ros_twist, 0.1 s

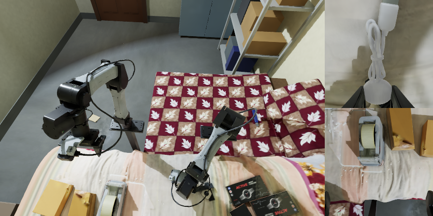R 277 -323 416, 47 1 -88, 1 -100 -1, 98. L 303 103 89, 8 -1 -100, -98 18 -8, 27. Camera 448 -17 1025, -55 -5 -84, -9 100 0

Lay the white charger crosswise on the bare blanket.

right_twist: {linear: {x: 0.000, y: 0.000, z: 0.000}, angular: {x: 0.00, y: 0.00, z: 0.00}}
right_gripper: {position: 0.098}
left_twist: {linear: {x: -0.015, y: 0.000, z: -0.098}, angular: {x: 0.04, y: 0.11, z: 0.02}}
left_gripper: {position: 0.016}
